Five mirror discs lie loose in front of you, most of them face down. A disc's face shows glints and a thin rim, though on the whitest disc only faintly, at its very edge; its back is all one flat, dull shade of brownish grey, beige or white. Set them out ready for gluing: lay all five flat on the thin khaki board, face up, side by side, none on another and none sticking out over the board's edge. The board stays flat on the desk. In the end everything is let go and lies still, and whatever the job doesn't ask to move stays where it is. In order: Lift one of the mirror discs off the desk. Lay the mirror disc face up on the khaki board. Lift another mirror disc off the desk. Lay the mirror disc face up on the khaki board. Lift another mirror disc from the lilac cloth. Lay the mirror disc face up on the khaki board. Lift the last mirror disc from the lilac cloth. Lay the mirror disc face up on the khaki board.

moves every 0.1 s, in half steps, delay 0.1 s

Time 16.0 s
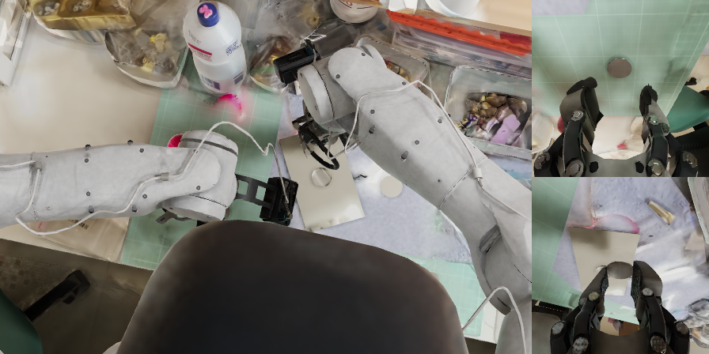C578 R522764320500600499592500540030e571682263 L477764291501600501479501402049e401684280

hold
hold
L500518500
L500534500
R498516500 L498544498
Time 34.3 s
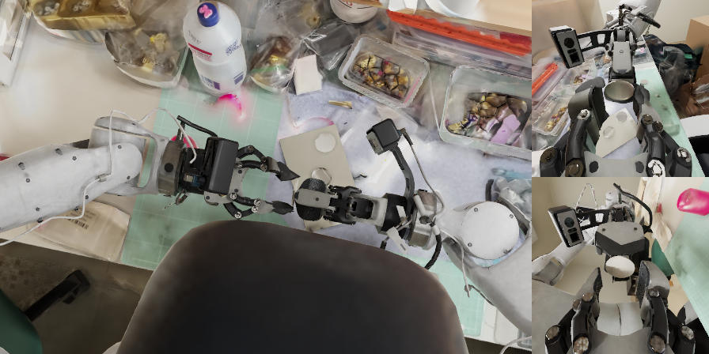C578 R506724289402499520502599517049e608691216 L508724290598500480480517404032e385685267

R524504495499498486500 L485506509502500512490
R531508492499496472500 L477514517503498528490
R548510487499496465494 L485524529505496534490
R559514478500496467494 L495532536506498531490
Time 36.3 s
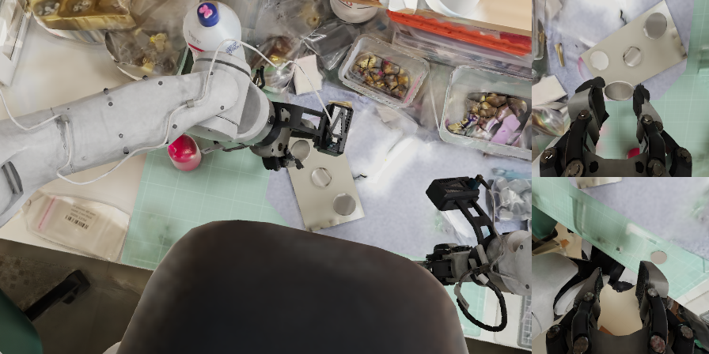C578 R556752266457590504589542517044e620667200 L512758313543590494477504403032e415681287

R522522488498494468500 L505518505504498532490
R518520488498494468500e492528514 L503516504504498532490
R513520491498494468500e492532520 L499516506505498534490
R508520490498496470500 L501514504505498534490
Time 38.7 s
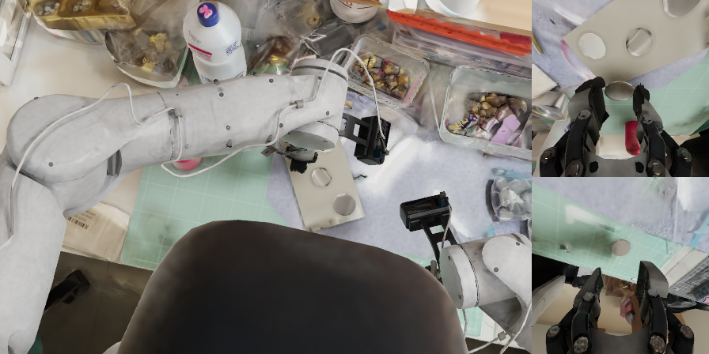C578 R564764261499600500597501523044e617675210 L512764314500600500479500402032e441674292

R502516502
R502534502
R502544498 L500514502
R499544496 L500530502
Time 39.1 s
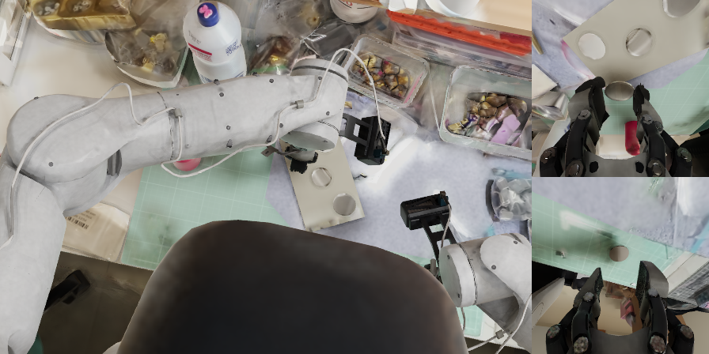C578 R564769262499600500597501523044e616677211 L512764314501600500479500402032e442675291

R500538498 L498540500
R499532496 L498540498
R500524498 L498532500
R499518496 L496528501
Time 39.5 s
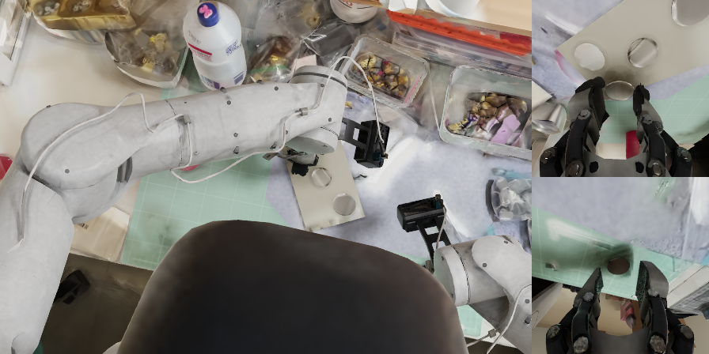C578 R565775262499600500597501523044e615679212 L512771314501600500479500402032e444677290

R498510498498500500468 L496520501
R498504498498500500468 L498514498
R504502499500500498479 L498506500500500500514
R506502499500500498486 L498504500500500500510
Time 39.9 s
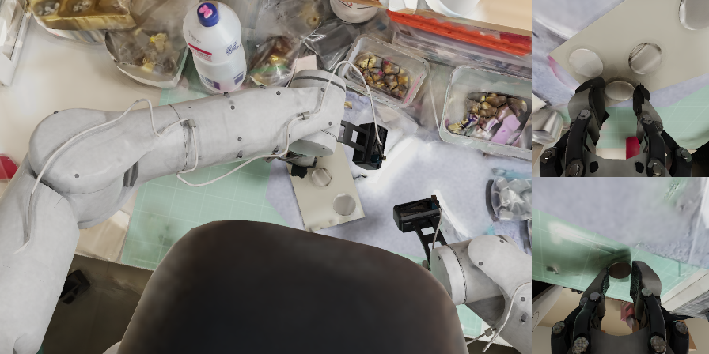C578 R563776262499600500597501523027e614680212 L512774314501600500479500402033e445678289

R506500497500500498486 L496502501500500500508
R504498497500500500486 L496500501
R504492497 L496492501
R500484498 L496486501
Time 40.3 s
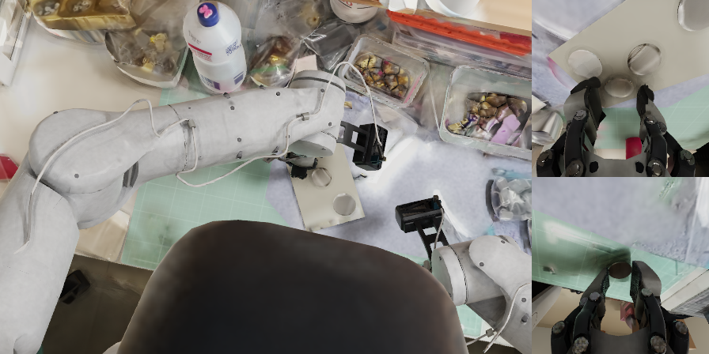C578 R565776262499600500597501523027e615680212 L512774314501600500479500402042e444678289

R490472502501502516490 L498472500497500484500
R485462507502504532490 L500462500495502466500
R478452514503506538490 L494454499496502460500
R469446518503506538490 L494450489497504462500
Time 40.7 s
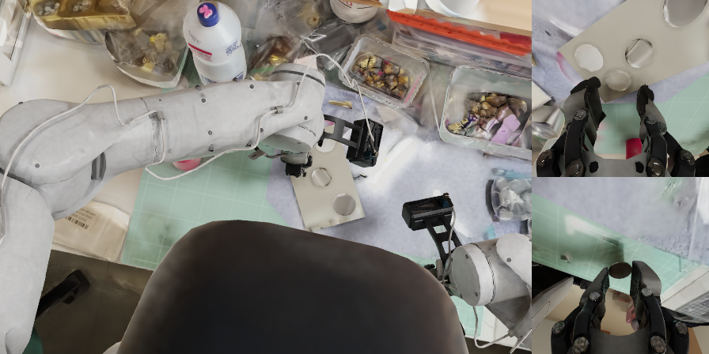C578 R562770262484599500597515521027e617676208 L512768313516599498478501403042e434677291

R454442527506506540490 L493448483497504462500
R445440531505506538490 L490450482494502460500
R439444532503506538490 L486452478494502460500
R435448535503506538490 L485454476495504462500
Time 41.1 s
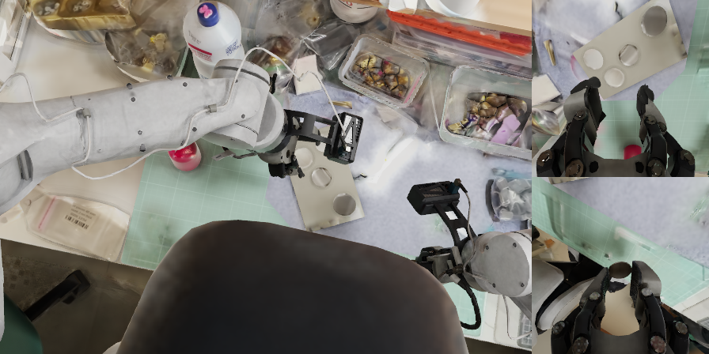C578 R552759267457590503589542518027e618672204 L512758310543590494477505403042e415675290

R437456535505506536490 L485458474495504464500
R439460530505504536490 L485462474495502466500
R457474521503502524490 L486474480495502476500e452510471
R458474523503502524490e491524506 L488474480495502476500e455512470
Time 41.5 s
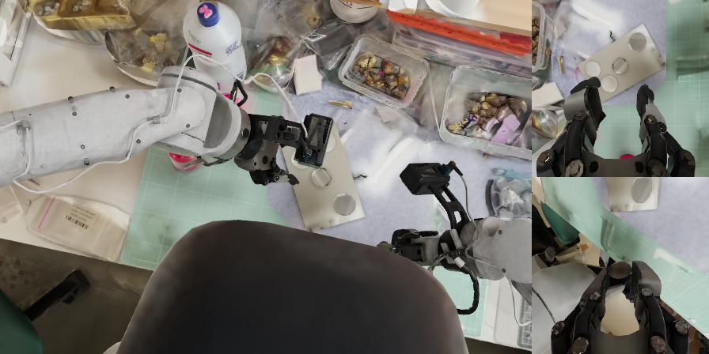C578 R540751273437577507577562516027e618674206 L509750306563577490476508403042e400675285

R444466525502504532490e487530507 L490466480496502470500
R453474521501504526490 L486476482497502476500
R453474521503502524490 L486476482497502476500
R444466527504504530490 L487470476496502470500
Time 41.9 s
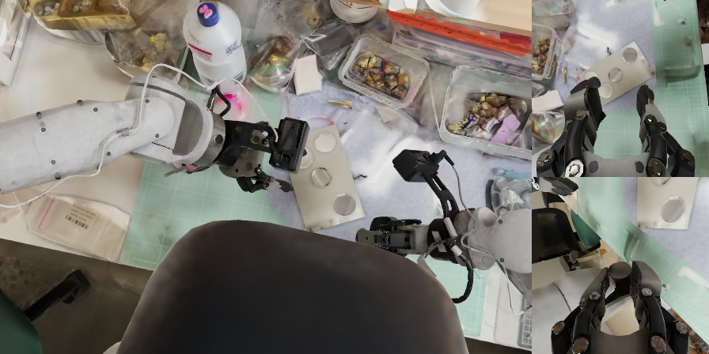C578 R531745278424564510565575515027e616679207 L508744302576563488476511404042e392676279

R453470521503504526490 L486478482496500478500
R455472519501502526490 L486478480496500478500
R448464524502502530490 L488466478496502470500
R455470521503504524490 L485478485497502476500
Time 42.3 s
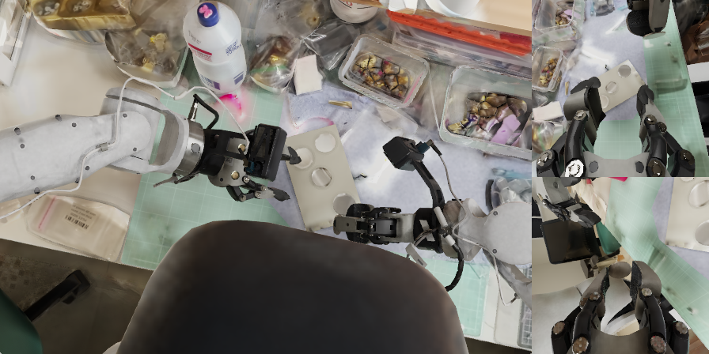C578 R521739282413548513549586515027e613683210 L506738297587547485476513404042e387676275

R454466523503504528490 L487476484497502474500
R444454527503504536490 L486464480495502466500
R446452525504504540490 L482460479495502464500
R459456518504506540490 L484460481495502464500e486518470
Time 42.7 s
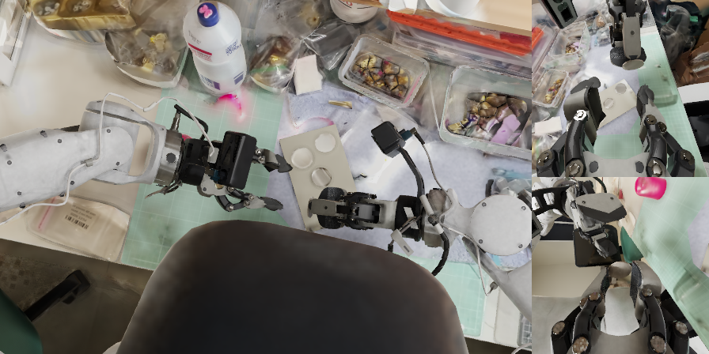C578 R511731287405527516529594516027e609689213 L504730293595526481477515404042e383678270

R474466511502506540490e470542494 L487466486495502462500e497528476
R485474507502504540490e469544490 L490476492493500463500
R493488503500504522490 L496494499496500480500
R498500500499502506490
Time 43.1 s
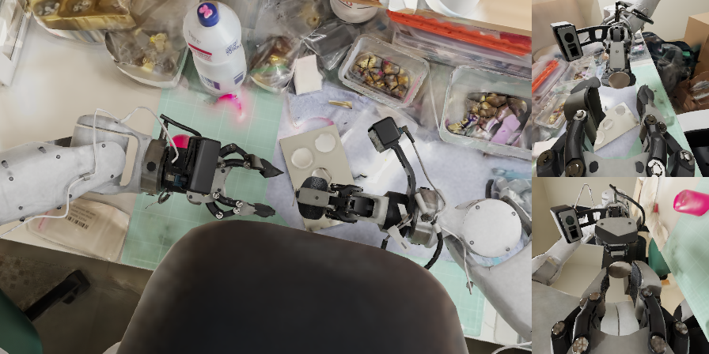C578 R506725290402500520503599517027e604696213 L502724290598499479480517404042e383682267

R498496500
R498496498
R498496498
R498496498
R500496498
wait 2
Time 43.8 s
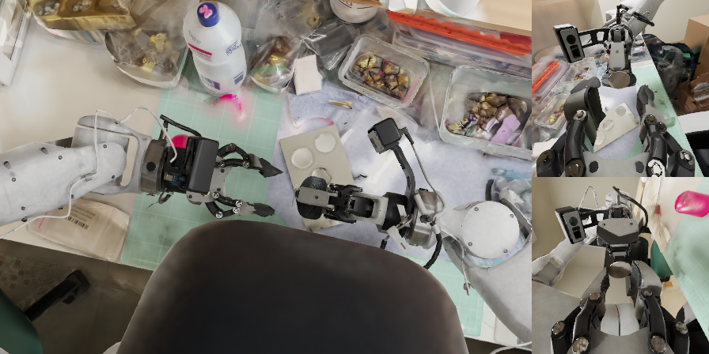C578 R506724290402499521503599517027e604697212 L502724290598499479480518404042e383682267

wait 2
L510500498
L518500497
L520500496
L516500497
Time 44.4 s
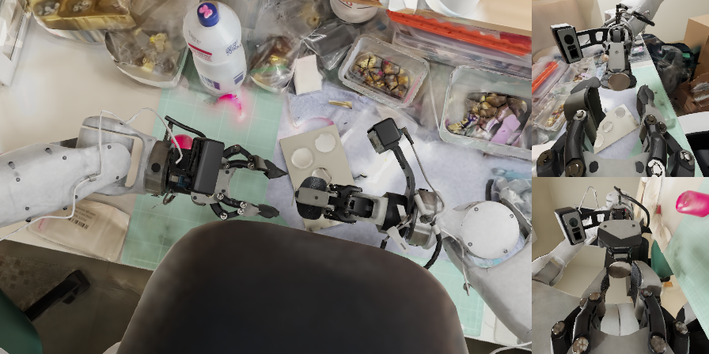C578 R506724290402499520503598517027e604697212 L504724290598500479479518404042e384683267

L514500497
L514500497
L512498498
L510498498
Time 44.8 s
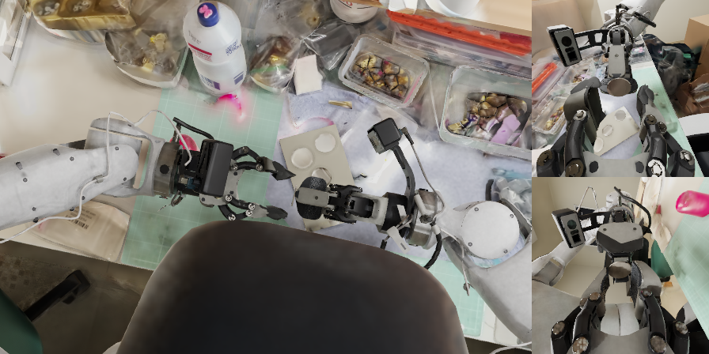C578 R506724290402499520503598517027e604697212 L506724289598500479480518404042e385684268

L510500498
L508500498500500498471
L504500501500500498471
L500500502500498500480
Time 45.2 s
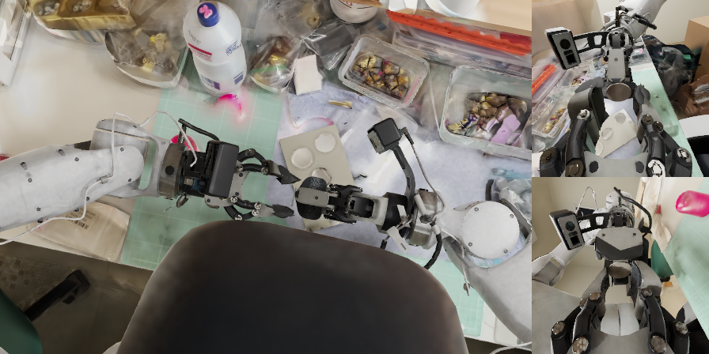C578 R506724290402499520503598517027e604697212 L508724289598499479479518404031e386685268

L500502500500498502485
L500502500500500500485
L498502500500500500485
hold
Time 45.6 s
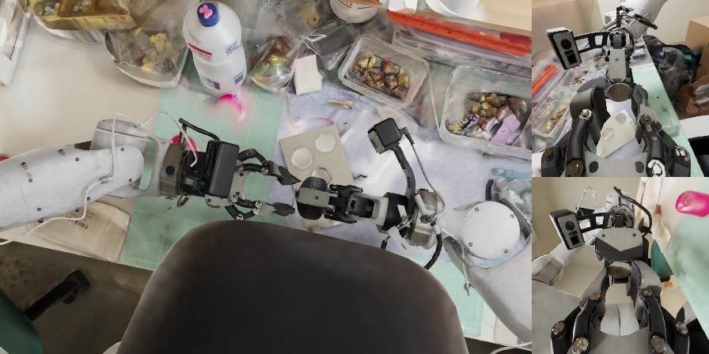C578 R506724290402499520503598517027e604697212 L508724289598499479480518404028e386685268

R500500500500500500518
R500500500500500500518
R506500499500500500514 L496500501
R512500498 L494500501
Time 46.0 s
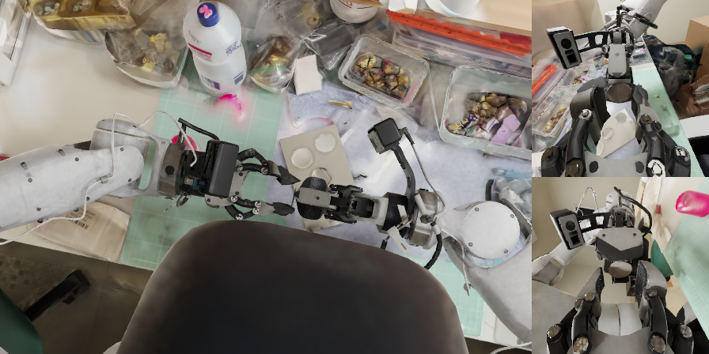C578 R506724290402499520503598517042e604697212 L508724289598499479480518404028e386685268

R524502495 L489508504496494513490
R531504494 L483518507491488528490
R549506492500500498532 L489526506490486533490
R563508490500500498532 L501528504492486530490
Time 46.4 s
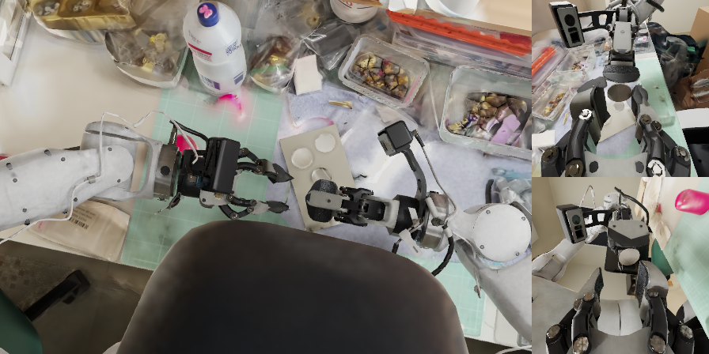C578 R511724288402499520502598517049e606695210 L505728291598512486484511402028e383682267

R575506489500502498521 L509526502493486528490
R577504487 L511524502493488528490
R559504489 L510516500496492519490
R557496489 L510516500496490519490
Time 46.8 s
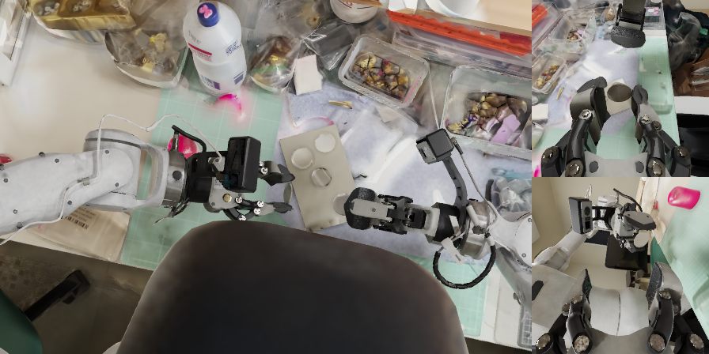C578 R524724286402499520502598517075e610690207 L506734292595531494493503400028e381680266

R563484488 L513524502493488526490
R554488494 L514514497495492517490
R540482494e509484482 L516514499496492519490e515514503
R535470493e511480482 L515528501491488528490
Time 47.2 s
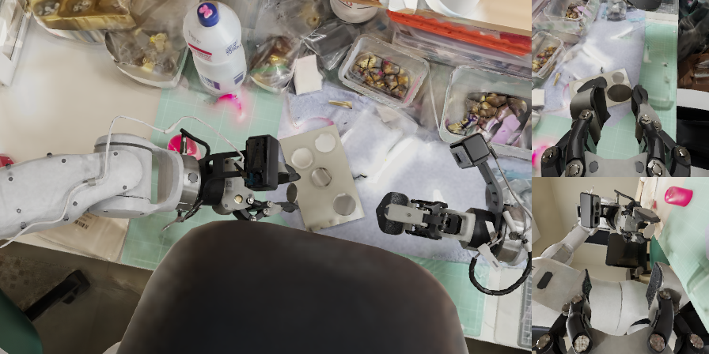C578 R535721283402499520503598517075e613685203 L508740292587549500501498400028e384681268

R527470495 L520526500489486529490
R516476497 L520526500492486530490
R506486497 L520526500492486530490
R504496499 L522526498492486530490
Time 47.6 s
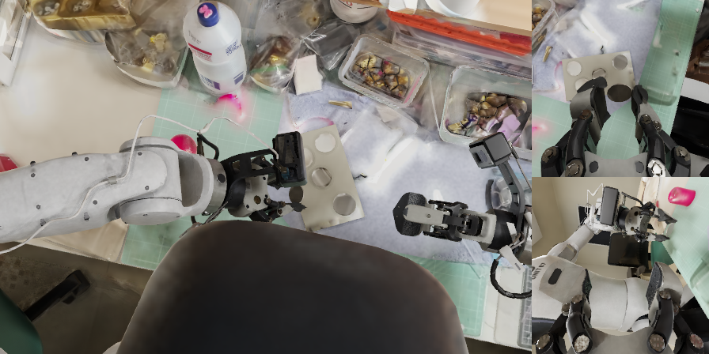C578 R539716283402499521503598517075e615682201 L511747293574568506514493401028e390685271

L520530498492486530490
L520530500492486530490
L518532500492486532490
L518532500490486533490
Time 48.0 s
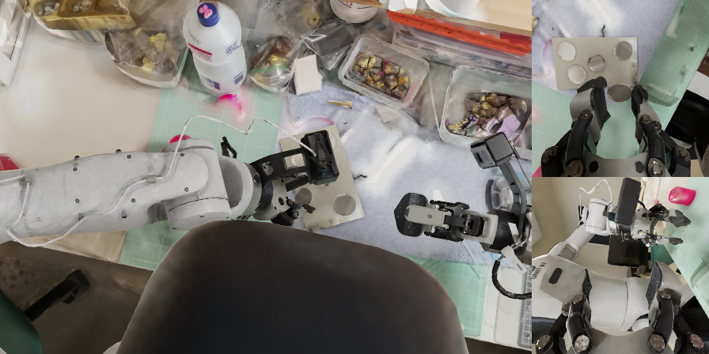C578 R539716282402499520503598517075e615681201 L513754293555583508527491404028e402689276

L518532500490486531490e577522518
L517532503492486532490e580520513
L517532503492486532490
L517532505492486530490
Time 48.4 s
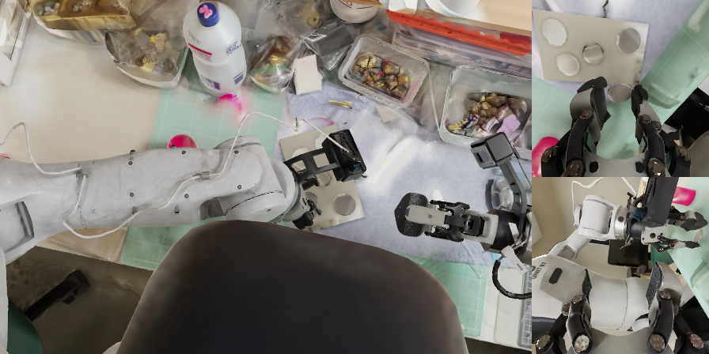C578 R539716282402499520503598517075e615681201 L515760293535593506538492408028e415692280

L513534504492484532490
L511534502492484532490
L511536502492486532490
L509536502490484534490e596476510
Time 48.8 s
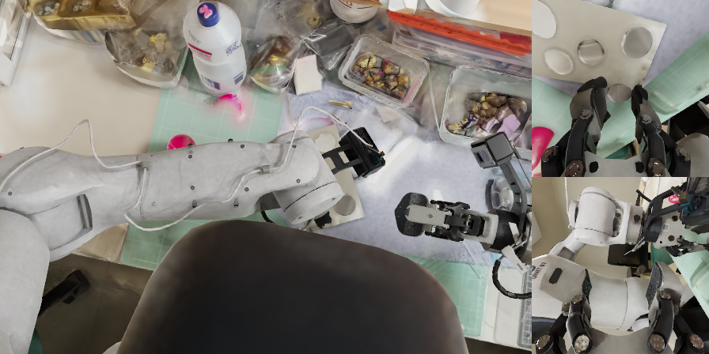C578 R539716283402499520503598517075e615681201 L517768293510600502550497414028e433692282

L507530503496490519490e563476510
L504522511503498506490
L497518505
L502510500
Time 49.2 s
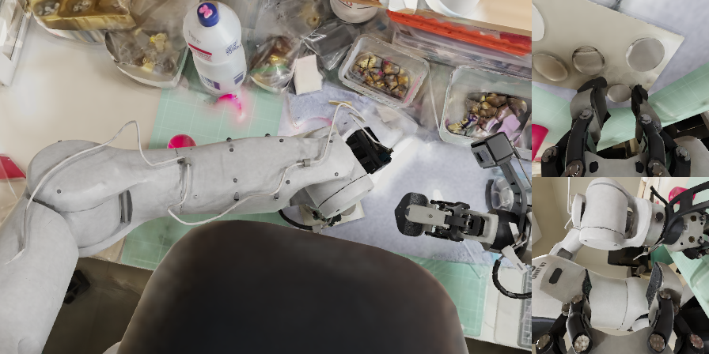C578 R539716283402499520503598517075e615681201 L518773294501600501555500416028e442689283

L504506497500502500514e508486509
L502502500500502500509e509480513
L499498506502502502506
L501496504
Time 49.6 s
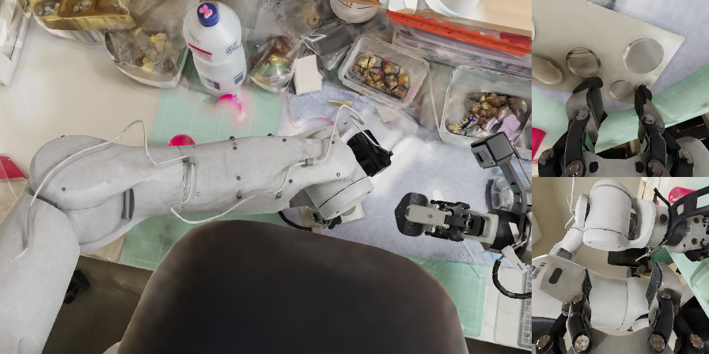C578 R539716283402499520503598517075e615681201 L518774293501600500554499416037e443688284

L502490500
L502484500
L496472501e492470522
L488466502e485462527
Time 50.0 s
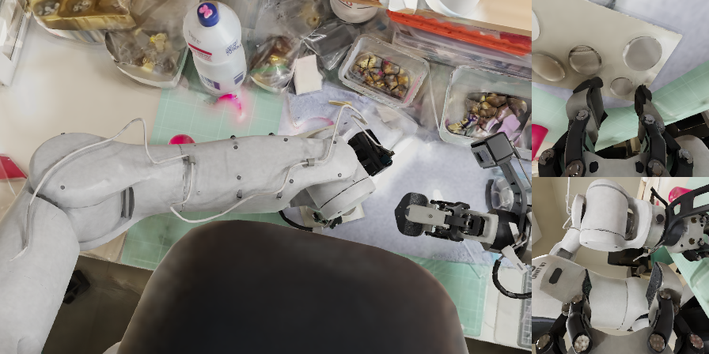C578 R539716283402499520503598517075e615681201 L518772293501600500554499416037e442686285

L469458506
L455454501
L440460495500500500539
L435468492500500500539
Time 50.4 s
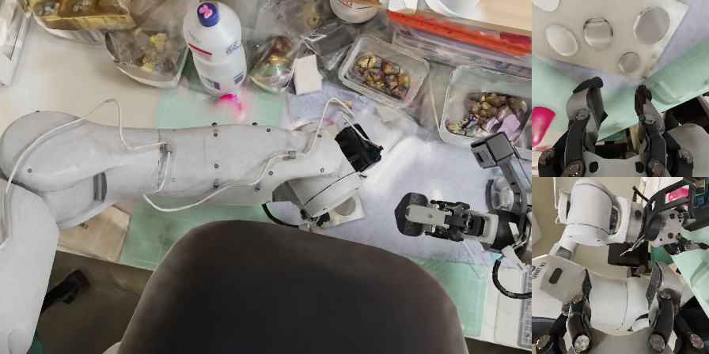C578 R539716283402499520503598517075e615681201 L511764293501600500554500416042e435680289

L446478494500500500528e450462518
L446482494500500500508e450458516
L435482498
L440488495
